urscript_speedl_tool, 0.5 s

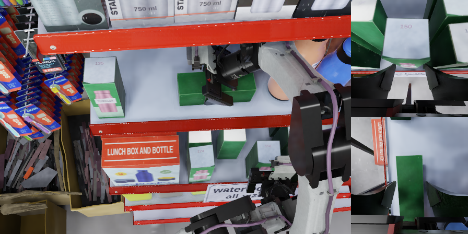R 78 834 427, -72 70 2, -2 -4 100, 87. L 272 1095 270, -3 43 90, 100 3 3, 86. Camera 884, 0 93 38, 100 0 0

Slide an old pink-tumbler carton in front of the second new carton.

speedl(in_tool([0.002, 0.000, 0.001, 0.00, 0.00, 0.00]), a=5) # right
rq_move(0) # right
speedl(in_tool([-0.004, -0.004, 0.013, 0.01, -0.02, 0.01]), a=5) # left
rq_move(0) # left
